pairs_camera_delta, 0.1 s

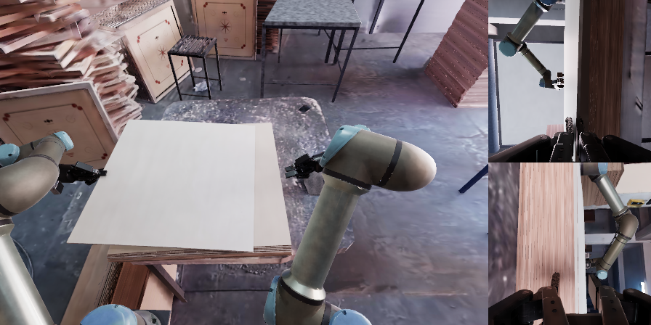R 182 39 1026, -96 28 -6, -14 -64 -76, 35. L -565 46 1003, 100 2 8, -7 64 76, 5. Camera 895, -2 -64 -77

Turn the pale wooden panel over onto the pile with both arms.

R: rotation rx=+0.0 ry=+0.0 rz=+0.1 grip=+1 | L: position x=+12 y=-3 z=-4 rotation rx=+0.2 ry=-0.1 rz=+0.1 grip=-5
